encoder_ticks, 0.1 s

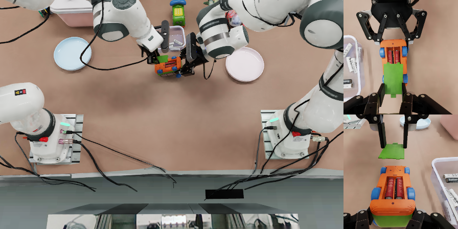R joints 48 20 7 -136 125 152 -156, 283 -38 56, 2 73 -68, 100 -2 1, 61. L joints 17 29 -71 -134 40 148 8, 285 49 131, 1 -22 -98, -100 4 -2, 35. Camera -242 -14 1030, 28 0 -96, -2 -100 -1
2593,2273,2127,504,3466,3782,270,61,2240,2383,1241,525,2503,3733,2144,35

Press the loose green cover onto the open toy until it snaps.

2593,2273,2127,504,3466,3782,270,21,2168,2391,1300,545,2518,3794,2094,0
